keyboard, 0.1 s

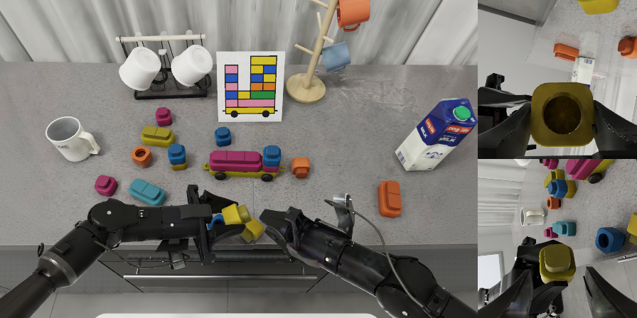R 69 509 198, -72 41 57, 38 91 -17, 47. L -2 535 219, 91 36 19, -28 21 94, 41. Camera 697, 1 84 55, 100 -1 0

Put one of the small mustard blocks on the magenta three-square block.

R> x1 L> x41
